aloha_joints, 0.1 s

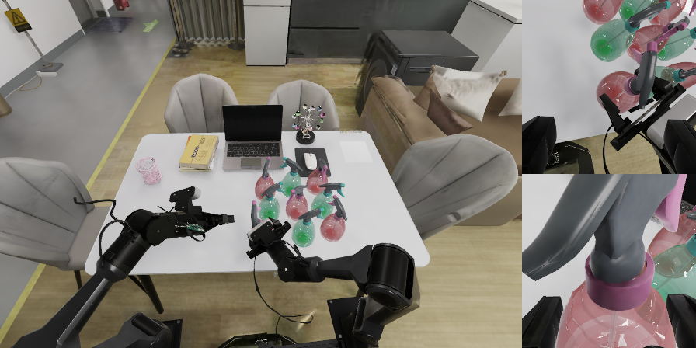R joints 60 92 -36 61 -42 -49, 283 -18 125, 82 36 -44, 50 -82 26, 68. L joints -31 67 -66 -12 57 -29, 229 107 276, 46 -48 -74, -16 -87 47, 75. Camera -115 0 864, 66 -3 -75, -5 -100 0
[-0.540, 1.164, -1.147, -0.212, 0.997, -0.504, 0.83, 1.046, 1.609, -0.622, 1.062, -0.741, -0.860, 0.75]

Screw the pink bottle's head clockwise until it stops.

[-0.501, 1.116, -1.109, -0.163, 0.935, -0.439, 1.00, 1.034, 1.627, -0.635, 1.085, -0.756, -0.676, 0.53]
